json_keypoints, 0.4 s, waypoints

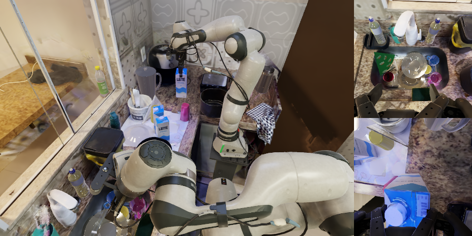R 373 -631 311, -4 1 -100, 14 -99 -2, 66. L 350 360 377, 47 -2 -88, 0 -100 2, 89. Camera 72 623 1031, 19 -72 -66, -97 -26 0
{"right": {"points": [378.3, -632.8, 430.9, 367.0, -588.9, 311.8, 379.4, -673.5, 310.2]}, "left": {"points": [293.2, 362.7, 482.5, 349.9, 305.5, 378.2, 350.1, 414.7, 375.6]}}

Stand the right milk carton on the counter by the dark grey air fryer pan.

{"right": {"points": [396.6, -760.0, 435.4, 393.2, -737.0, 315.4, 399.5, -783.0, 315.4]}}
